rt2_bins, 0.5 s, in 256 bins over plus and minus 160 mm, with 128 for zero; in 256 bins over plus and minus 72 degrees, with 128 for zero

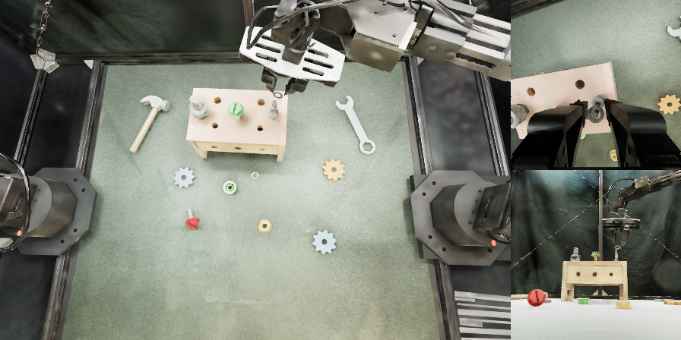R 209 -65 207, 13 12 -98, -23 -96 -15, 17. L 0 335 260, -1 -20 -98, 100 -1 -1, 49. Camera -58 -45 645, 25 5 -97, 2 -100 -5

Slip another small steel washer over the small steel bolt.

0 128 128 127 128 128 128 210 128 128 128 128 128 128 38
